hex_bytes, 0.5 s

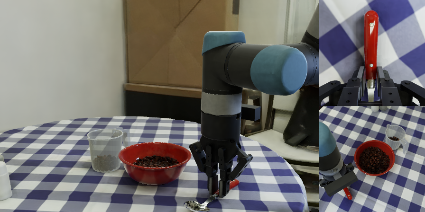R 118 326 669, 0 100 0, 78 0 -63, 14. Camera 351, 0 23 97, 100 0 0

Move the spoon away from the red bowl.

4818B868C80C804880FFB
